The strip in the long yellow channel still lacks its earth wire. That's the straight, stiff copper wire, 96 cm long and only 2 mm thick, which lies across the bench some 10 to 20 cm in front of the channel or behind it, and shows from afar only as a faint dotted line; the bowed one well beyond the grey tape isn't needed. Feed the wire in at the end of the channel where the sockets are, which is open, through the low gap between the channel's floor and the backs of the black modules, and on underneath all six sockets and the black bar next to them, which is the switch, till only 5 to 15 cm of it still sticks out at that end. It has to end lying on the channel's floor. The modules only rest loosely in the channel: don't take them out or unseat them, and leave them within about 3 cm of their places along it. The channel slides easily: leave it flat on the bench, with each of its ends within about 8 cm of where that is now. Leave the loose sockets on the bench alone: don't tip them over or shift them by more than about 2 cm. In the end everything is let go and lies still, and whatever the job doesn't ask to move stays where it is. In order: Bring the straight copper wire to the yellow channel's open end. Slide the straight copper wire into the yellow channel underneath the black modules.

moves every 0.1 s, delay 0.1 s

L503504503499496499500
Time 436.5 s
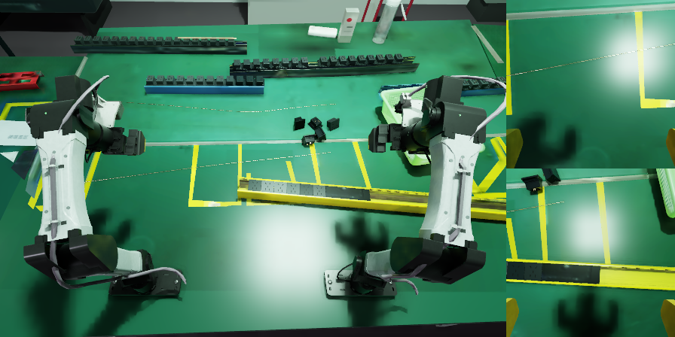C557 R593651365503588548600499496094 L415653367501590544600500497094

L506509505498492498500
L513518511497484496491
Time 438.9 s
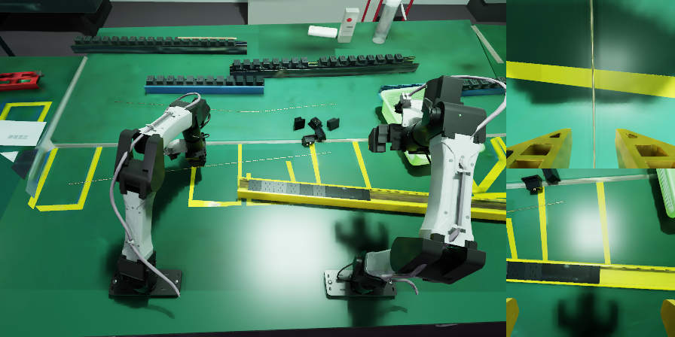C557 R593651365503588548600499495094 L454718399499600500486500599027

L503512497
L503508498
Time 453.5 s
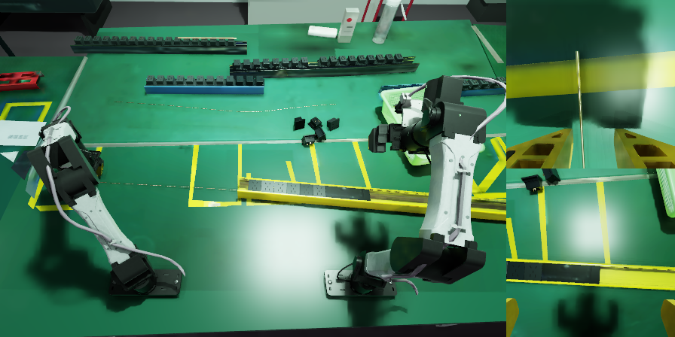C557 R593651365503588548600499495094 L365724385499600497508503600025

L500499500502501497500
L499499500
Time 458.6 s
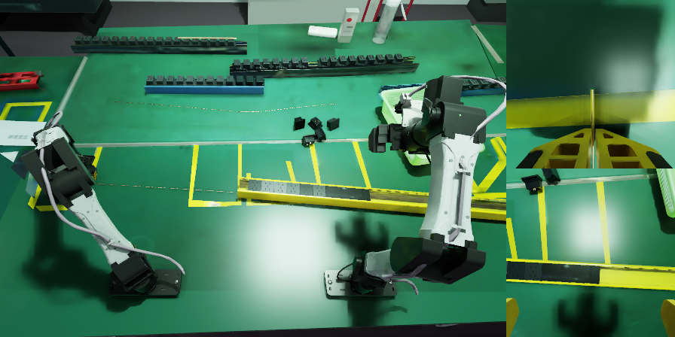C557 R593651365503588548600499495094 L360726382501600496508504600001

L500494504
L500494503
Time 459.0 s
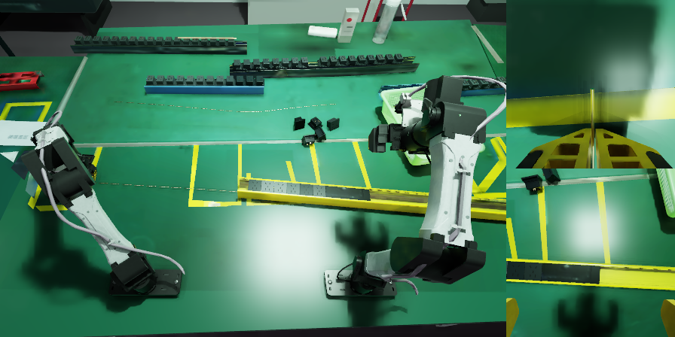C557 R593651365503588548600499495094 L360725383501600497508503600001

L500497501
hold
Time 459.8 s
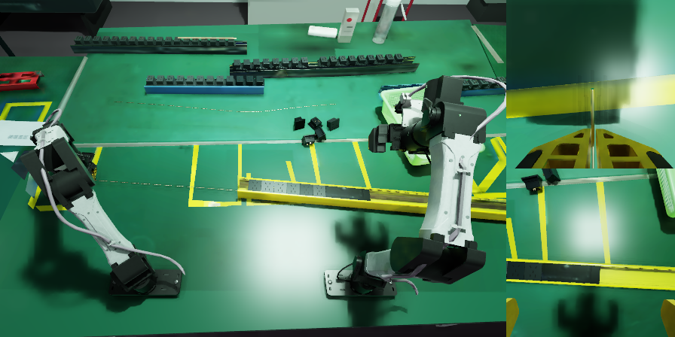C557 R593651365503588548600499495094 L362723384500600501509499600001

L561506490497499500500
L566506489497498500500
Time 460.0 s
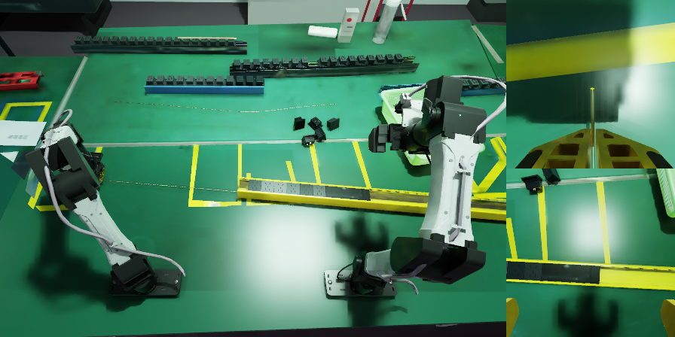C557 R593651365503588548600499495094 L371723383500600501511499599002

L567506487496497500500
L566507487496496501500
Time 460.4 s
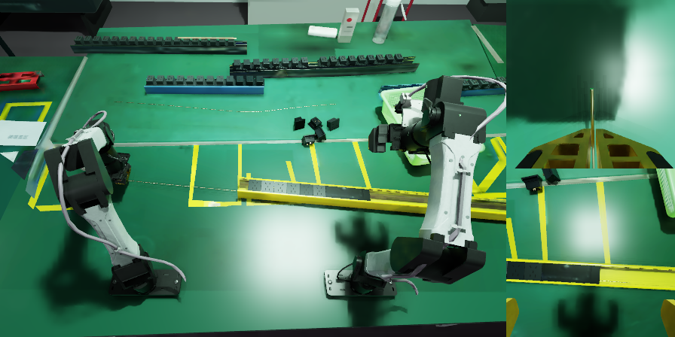C557 R593651365503588548600499495094 L394722382500600502512498599002

L562509484496495502500
L562508484496495502500
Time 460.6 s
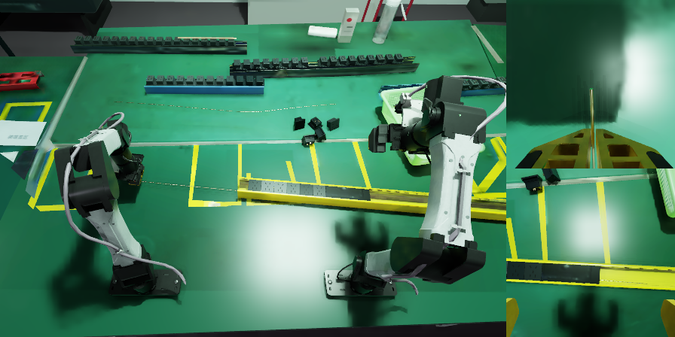C557 R593651365503588548600499495094 L405722381500600502513498599002

L561509484496495503500
L559509485496494503500
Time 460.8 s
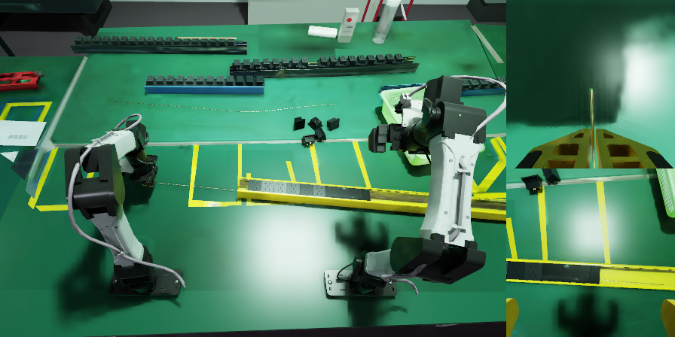C557 R593651365503588548600499495094 L417722380500600502514498599002

L558509484496494504500
L557509485496494504500
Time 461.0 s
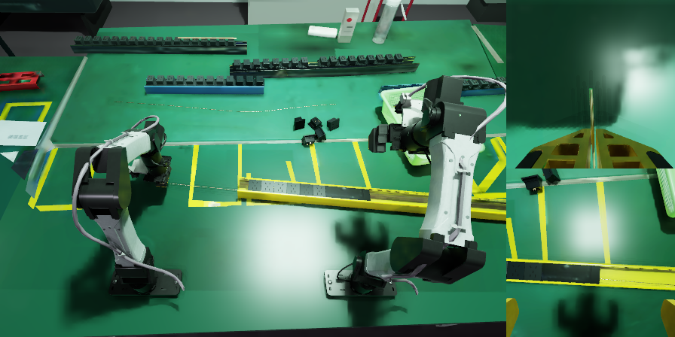C557 R593651365503588548600499495094 L428722380500600502514498599002

L557510485496494504500
L556510485497494505500
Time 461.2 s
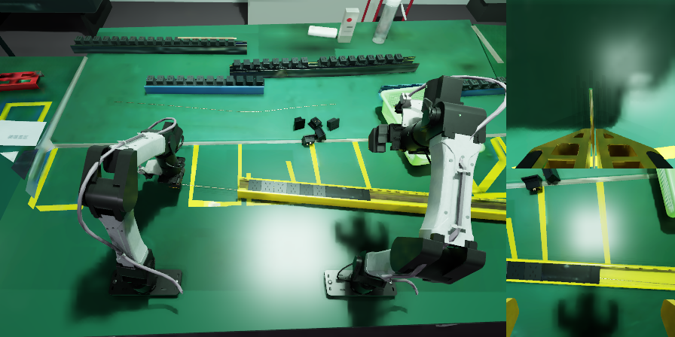C557 R593651365503588548600499495094 L440722378500600502514498599002

L556510488497494505500
L556512490496494505500
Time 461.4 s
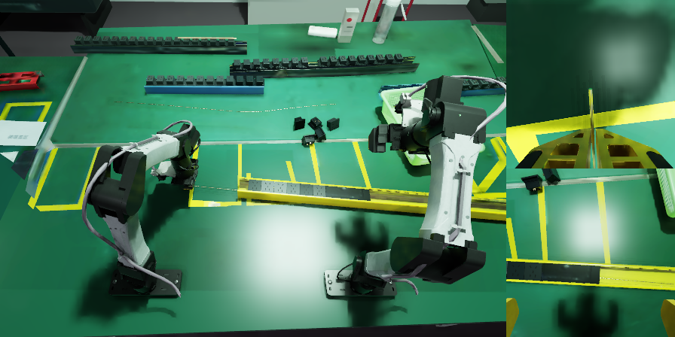C557 R593651365503588548600499495094 L448722377500600502514498599002

L549514490495494506500
L542515490495494506500
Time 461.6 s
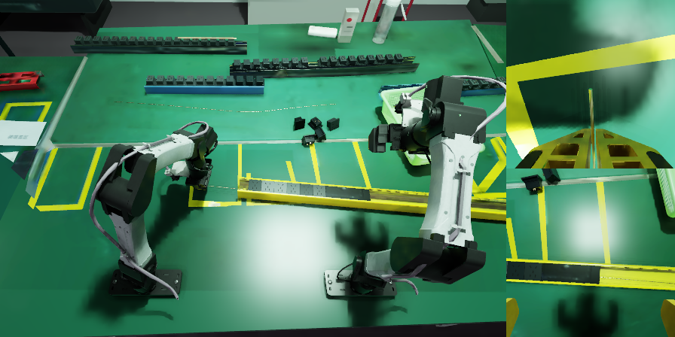C557 R593651365503588548600499495094 L462721376500600503514497599002

L528514492496494506500
L517514494497495506500
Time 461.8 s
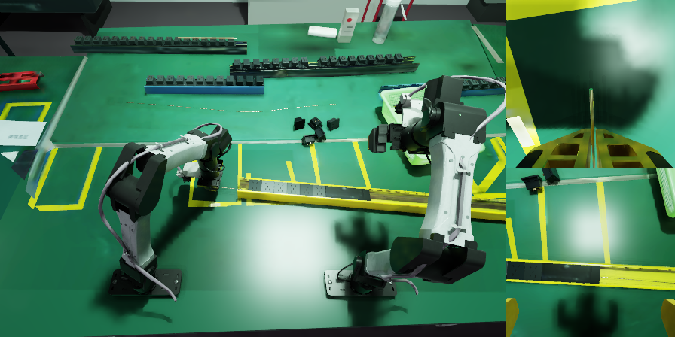C557 R593651365503588548600499495094 L470721375500600503513497599002

L505514495496495506500
L498514496496496506500
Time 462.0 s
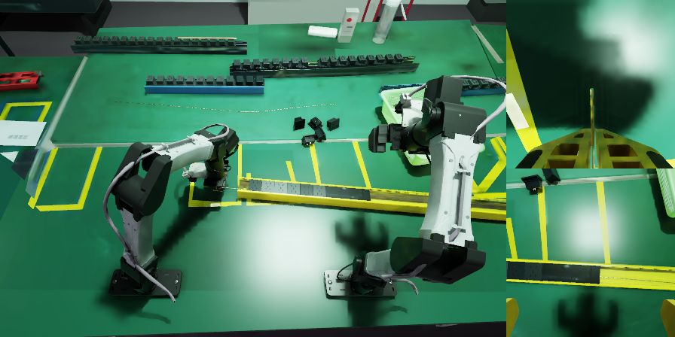C557 R593651365503588548600499495094 L474721375500600503512497599002

L495515496496497506500
L494515496497498506500
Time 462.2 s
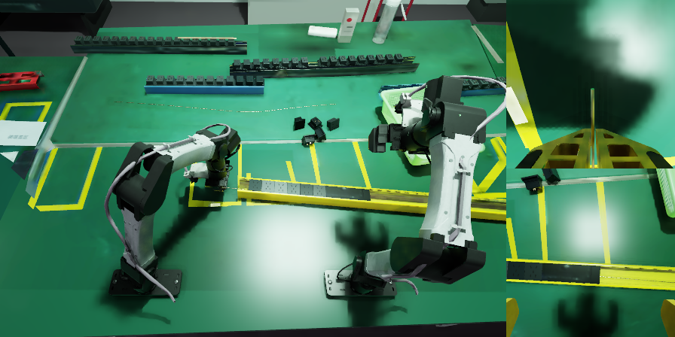C557 R593651365503588548600499495094 L474721375500600502511498599002

L494515496497498506500
L494515496497498506500
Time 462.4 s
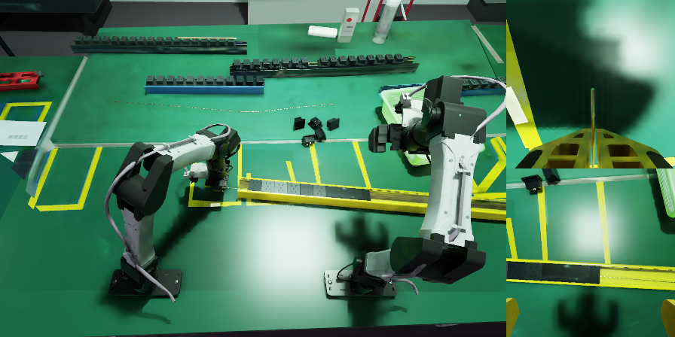C557 R593651365503588548600499495094 L474721375500600502511498599002

L494512497497499505500
L494508498498499504500
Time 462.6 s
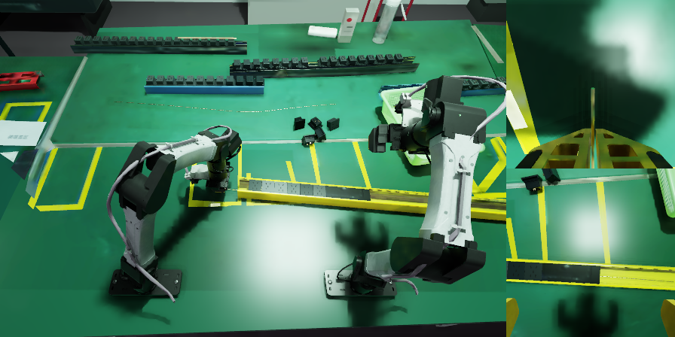C557 R593651365503588548600499495094 L474723374498600500510500600002

L496503500
L498501501
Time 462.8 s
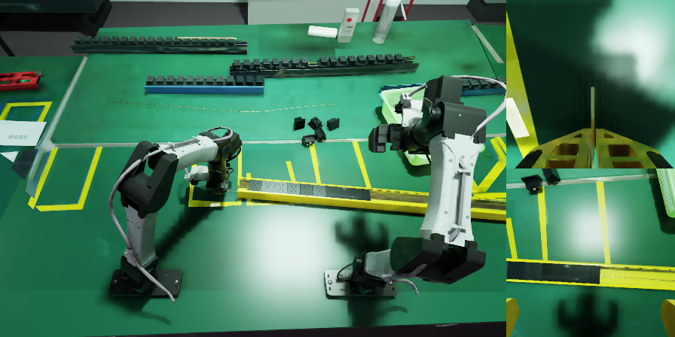C557 R593651365503588548600499495094 L473724374496600499510501600002

hold
hold
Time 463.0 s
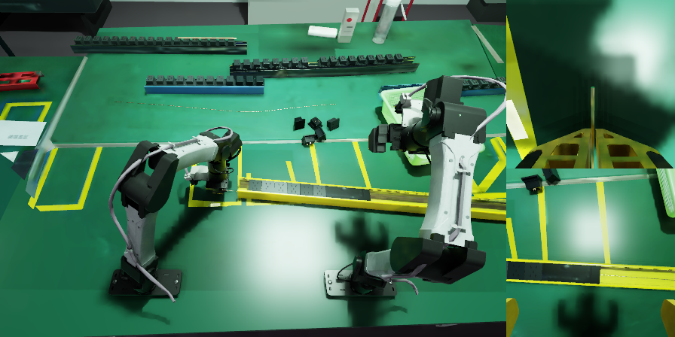C557 R593651365503588548600499495094 L473724374495600500509501600002

L499500499500500500525
L500500499500500500525
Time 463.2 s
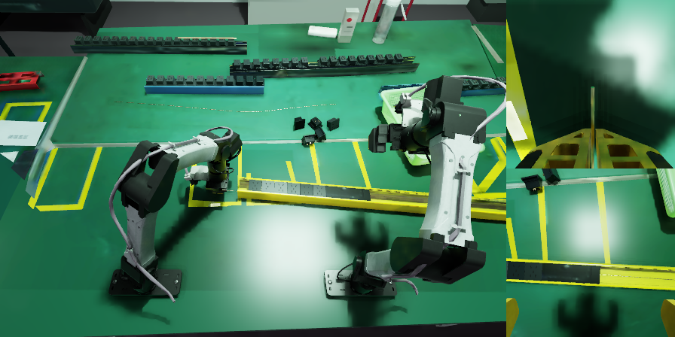C557 R593651365503588548600499495094 L473724374495600500509501600007

L499490499500500500512
L498481499
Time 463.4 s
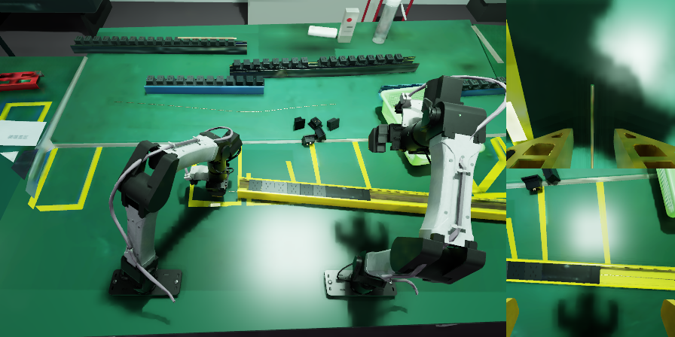C557 R593651365503588548600499495094 L473724374494600499509501600025

L494461505501501499508
L491445512503501497508
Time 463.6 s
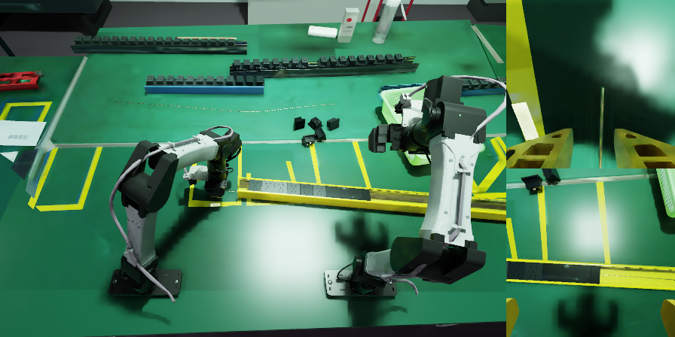C557 R593651365503588548600499495094 L472722372492600496509505600027

L489435518505501496514
L486432521506501495511
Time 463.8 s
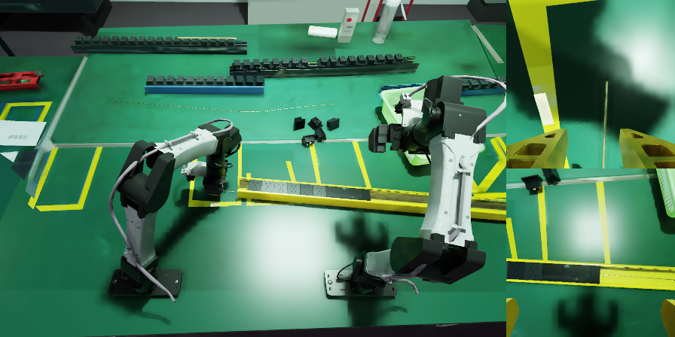C557 R593651365503588548600499495094 L470715373491599494508507599035

L488446518506502495509
L491459513506503496500
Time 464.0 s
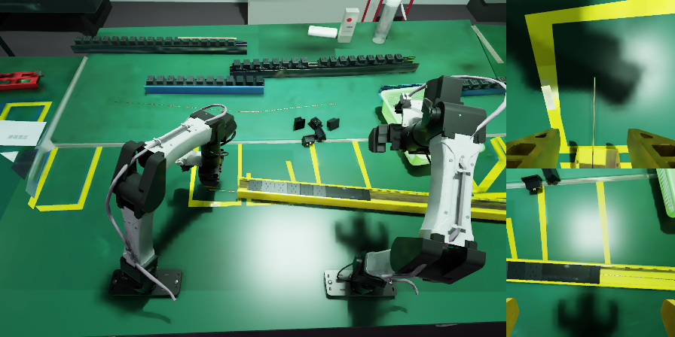C557 R593651365503588548600499495094 L468705376492600495507506600044

L494475507504503497500
L496482504504503497500
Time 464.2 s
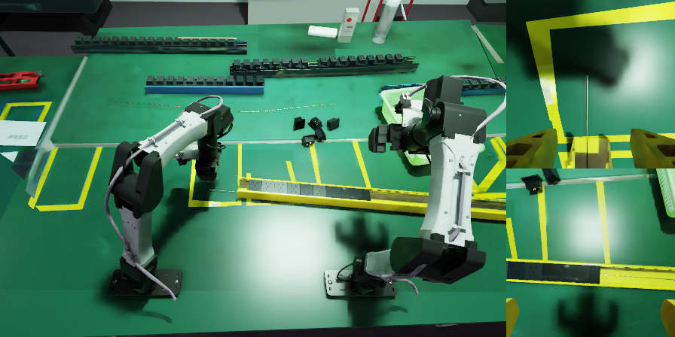C557 R593651365503588548600499495094 L467701377493600496508504600046

L497486503504502497500
L497487503503502497500
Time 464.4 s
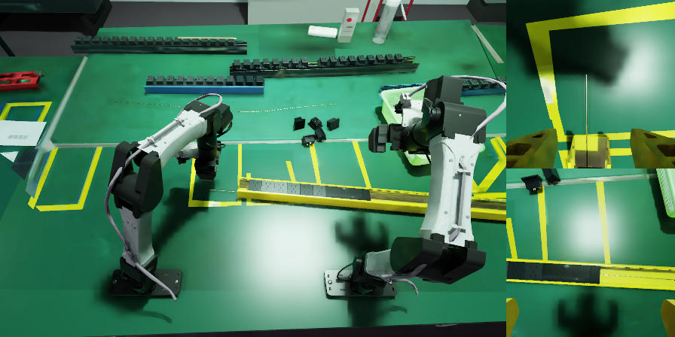C557 R593651365503588548600499495094 L467700378493600496509504600046

L497487503503501497500
L497487503503501497500
